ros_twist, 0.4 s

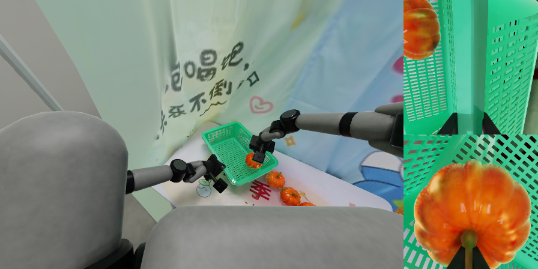R 479 -213 115, 0 0 -100, 45 89 0, 4. L 413 -41 106, 37 -73 -57, -25 52 -82, 15. Base. Camera 66 61 686, 69 0 -72, 0 -100 1

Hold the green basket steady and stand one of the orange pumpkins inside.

right_twist: {linear: {x: 0.000, y: 0.002, z: -0.021}, angular: {x: -0.01, y: 0.00, z: 0.02}}
right_gripper: {position: 0.000}
left_twist: {linear: {x: 0.000, y: 0.000, z: 0.000}, angular: {x: 0.00, y: 0.00, z: 0.00}}
left_gripper: {position: 0.004}
cmd_vel: {linear: {x: 0.000, y: 0.000}, angular: {z: 0.000}}
